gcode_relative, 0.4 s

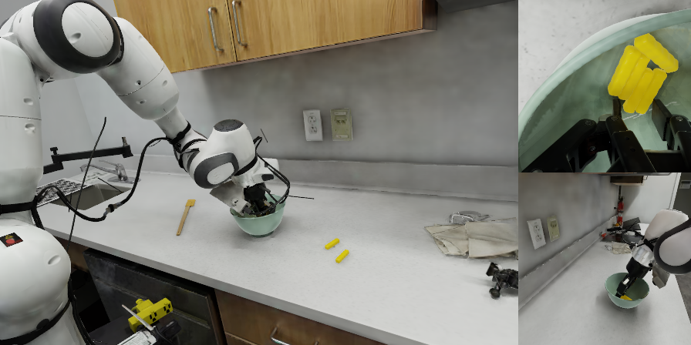R 565 202 36, 30 22 -93, -11 97 20, 34. Camera 107 -544 473, 51 80 -31, 81 -57 -15

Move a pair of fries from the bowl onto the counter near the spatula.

G91 G1 X-5.7 Y-0.2 Z-0.4 A0.0 B0.0 C0.0 S33.7
